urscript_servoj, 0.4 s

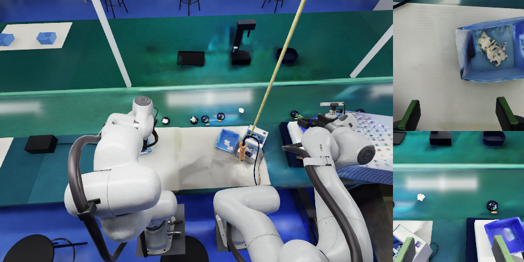R joints 3 -57 -57 -152 -1 154 -53, 352 -546 390, 84 1 -55, 1 -100 0, 86. L joints 5 -19 -1 -155 15 134 -100, 382 259 177, -2 19 -98, 100 8 -1, 86. Camera -178 6 1176, 52 -3 -85, -6 -100 0
servoj([0.0512, -0.9882, -0.9996, -2.6611, -0.0210, 2.6875, -0.9280]) # right
rq_move(0) # right
servoj([0.0897, -0.3347, -0.0216, -2.7087, 0.2661, 2.3422, -1.7399]) # left
rq_move(0) # left

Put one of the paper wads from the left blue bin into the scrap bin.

servoj([0.0891, -0.3216, -0.0242, -2.6907, 0.2826, 2.3440, -1.7646]) # left
